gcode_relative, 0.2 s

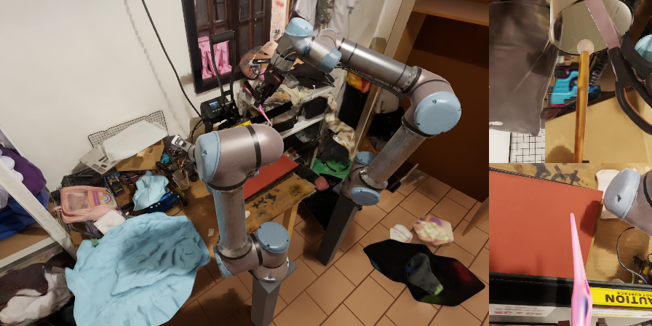R 349 68 490, 33 23 -92, -16 97 18, 21. L 599 339 224, 87 11 -47, -9 99 7, 6. Camera -302 691 1018, 56 -47 -69, -64 -76 0

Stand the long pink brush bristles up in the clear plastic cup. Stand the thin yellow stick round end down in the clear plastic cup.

T1 G91 G1 X-0.2 Y0.4 Z-0.3 A0.0 B0.0 C0.0 S0.4
T2 G91 G1 X0.5 Y-0.3 Z-0.4 A0.2 B0.0 C-0.3 S0.4
